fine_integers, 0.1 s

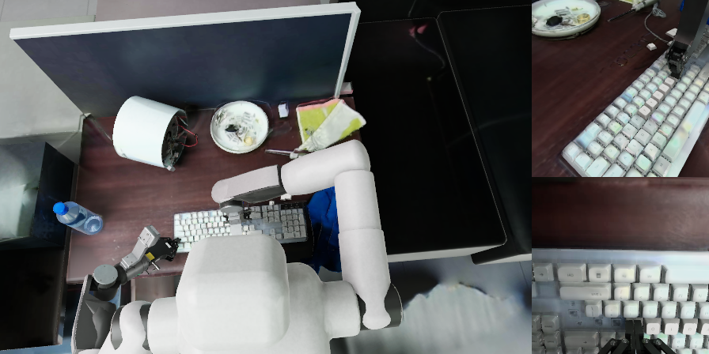R 289 50 31, -1 0 -100, -1 100 0, 0. L 246 250 33, 49 -57 -65, -76 -65 0, 0. Camera 5 -33 1188, 35 -2 -94, -9 -100 -2
28889,4958,3145,158,-31350,9,0,24611,25012,3282,23420,-10781,10754,0

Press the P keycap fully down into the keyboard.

29016,4964,3685,174,-31365,14,0,24602,25014,3283,23420,-10781,10754,0
